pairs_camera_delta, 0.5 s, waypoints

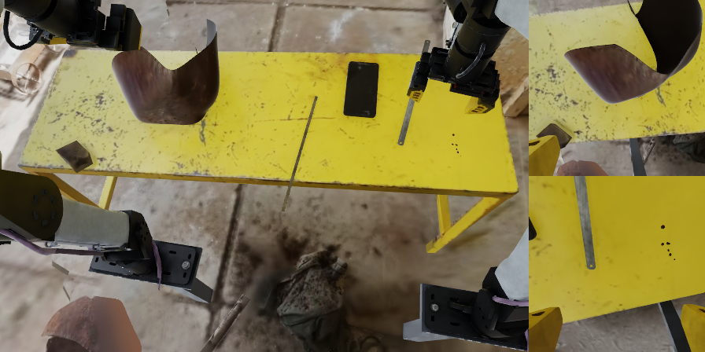R 321 -133 665, 9 44 89, 93 29 -23, 79. L -254 -215 580, 16 -1 99, 98 13 -15, 94. Camera 699, -9 -43 -90

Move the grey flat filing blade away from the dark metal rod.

R: position x=+0 y=+0 z=-4 rotation rx=+0.2 ry=+0.0 rz=+0.0 grip=+1 | L: position x=+0 y=+0 z=+0
